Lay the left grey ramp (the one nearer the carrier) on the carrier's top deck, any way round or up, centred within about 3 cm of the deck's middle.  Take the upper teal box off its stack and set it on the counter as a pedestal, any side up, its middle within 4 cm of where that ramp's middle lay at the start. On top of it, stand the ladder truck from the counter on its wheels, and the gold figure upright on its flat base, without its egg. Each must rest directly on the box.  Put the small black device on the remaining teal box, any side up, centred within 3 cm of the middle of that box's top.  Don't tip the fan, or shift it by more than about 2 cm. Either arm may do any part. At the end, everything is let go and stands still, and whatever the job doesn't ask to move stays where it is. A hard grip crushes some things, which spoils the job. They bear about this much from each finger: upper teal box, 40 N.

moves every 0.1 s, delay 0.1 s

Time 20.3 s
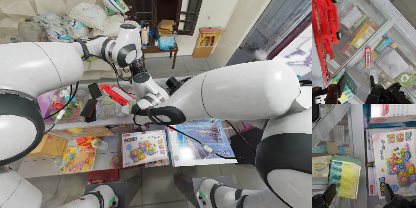C561 R486670317497600499509499400089e560539248 L474651368499600498567502574049e421553265

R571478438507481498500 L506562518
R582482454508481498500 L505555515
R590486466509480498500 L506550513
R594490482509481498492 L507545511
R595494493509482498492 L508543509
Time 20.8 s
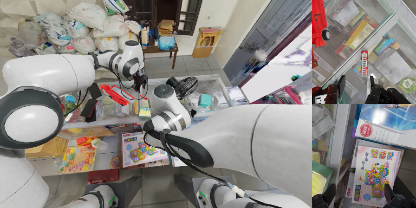C561 R508665300495600502535503407088e565529223 L473669371501600498566501575049e421560271

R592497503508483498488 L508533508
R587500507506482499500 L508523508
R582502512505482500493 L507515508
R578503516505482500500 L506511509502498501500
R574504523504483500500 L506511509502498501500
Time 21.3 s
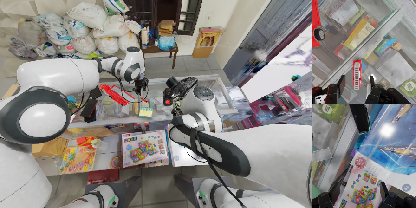C561 R540665305493600506557509419074e571527212 L474674371501600497566501575049e422563273

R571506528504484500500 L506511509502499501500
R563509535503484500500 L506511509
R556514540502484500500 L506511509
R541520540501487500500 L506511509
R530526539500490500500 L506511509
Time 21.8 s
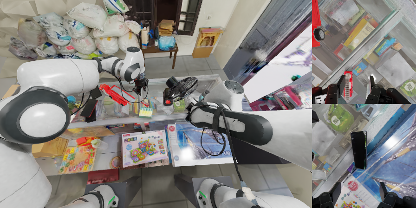C561 R563666317489599509573514433074e575528219 L474675371501600498566501575049e422563273

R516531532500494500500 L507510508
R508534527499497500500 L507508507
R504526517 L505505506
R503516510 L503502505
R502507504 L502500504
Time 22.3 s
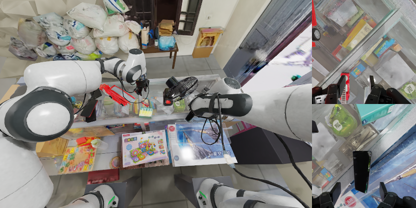C561 R567676326489599508576514437074e576530234 L475677372500600499566501575049e422565274

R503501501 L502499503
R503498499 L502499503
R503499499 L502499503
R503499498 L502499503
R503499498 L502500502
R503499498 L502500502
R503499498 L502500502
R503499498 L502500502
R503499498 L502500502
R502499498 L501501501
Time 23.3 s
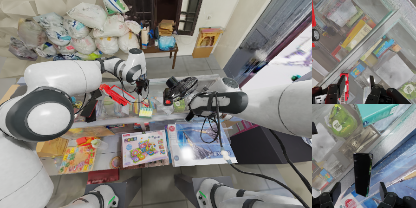C561 R567676327489599508576514437074e576531237 L475677373500600499566501575049e422565274

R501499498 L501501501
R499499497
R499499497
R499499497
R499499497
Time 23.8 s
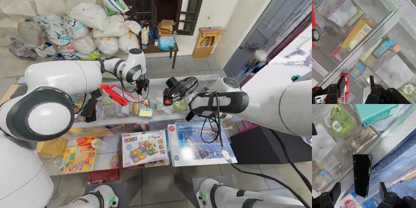C561 R568676327489599508576514437074e576531237 L475677373500600499566501575049e422565275

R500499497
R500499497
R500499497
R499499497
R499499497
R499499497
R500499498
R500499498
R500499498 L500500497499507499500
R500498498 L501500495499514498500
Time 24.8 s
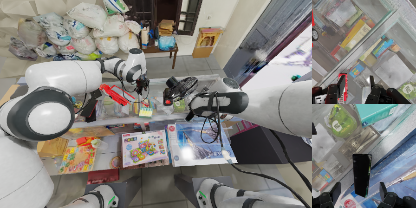C561 R567677327489599508576514437074e576531237 L475677373500600500566500575049e422566275

R500498498 L502501491497525496509
R500498498 L502502488496533495509
R500498499 L502502485495538494514
R500498499 L503503484494540494506
R500498499 L504502483493541494511
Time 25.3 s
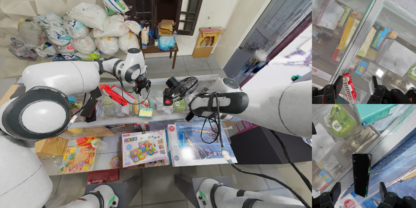C561 R567677326489599508576514437074e576531236 L476677370505600495589498545063e419567276

L505502484492541495506
L506502486492542496512
L507502487491542496506
L508502488491542497511
L508503489491542498505
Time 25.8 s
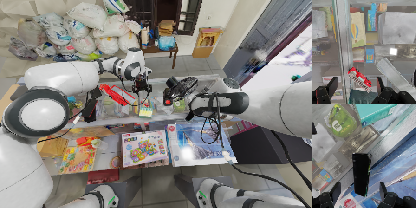C561 R567676326489599508576514437074e576531236 L476678364503598482600496495075e418571278

L509503490492541499511
L509503490492540499505
L509502491493534500508
L508501493494529500500
L506500496496519500500
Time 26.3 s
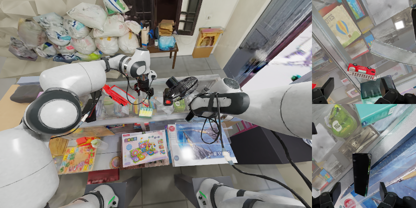C561 R568676326489599508576514437074e576531236 L478679360493596474587493452089e423576280

L504500498497512500500
L502499499498507500500
L501499499499505500500
L502499499499504500500
L502499498499504500500
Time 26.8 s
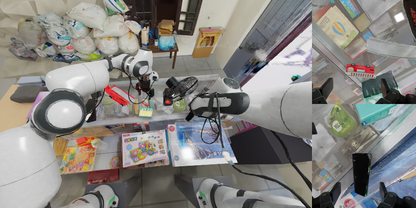C561 R568676326489599508576514437074e576531236 L478679360492596473584492446089e425577281

L502499498499504500500
L502500498499504500500
L502500498499504500500
L503500498499504500500
L503499498499504500500
L502500498499504500500
L502500498499504500500
L502500498499504500500
L503499498499504500500
L503499498499504500500
L502499498499503500500
L502499498499503500500
L502499498499503500500
L502499498
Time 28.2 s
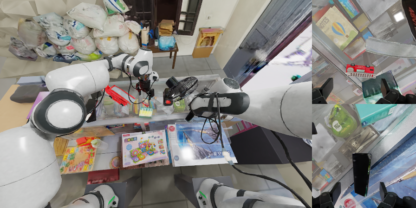C561 R568676326489599508576514437074e576531236 L479679360492596473583492445089e425577281

L502500498
L502499498
L502500499
hold
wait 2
R499508500 L500508496
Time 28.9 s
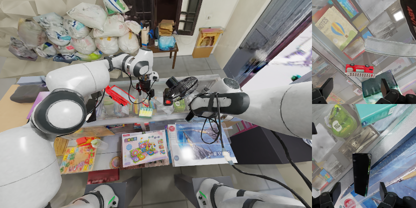C561 R568676326489599508576514437074e576531236 L479679360491596473582491444089e425578281

R498516501500501500500 L500516493
R498523502500502500500 L500521491499502500500
R498529503501503500500 L500524491
R498530505501503500500 L500522492
R498529505501503500500 L499519493
